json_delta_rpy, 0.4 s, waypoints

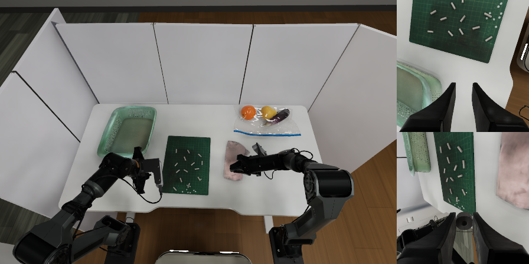R 258 -123 117, 10 79 -61, -9 -60 -79, 21. L 205 216 194, 31 -15 -94, -94 -16 -29, 20. Camera -131 -2 993, 54 3 -84, 3 -100 -2

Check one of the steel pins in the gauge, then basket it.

{"right": {"position": {"x": -1.8, "y": 2.8, "z": 3.4}, "rotation": {"roll": 0.6, "pitch": -0.3, "yaw": 0.5}, "grip": 0.00}, "left": {"position": {"x": 13.3, "y": -42.6, "z": -66.1}, "rotation": {"roll": 8.0, "pitch": 9.1, "yaw": -26.7}}}
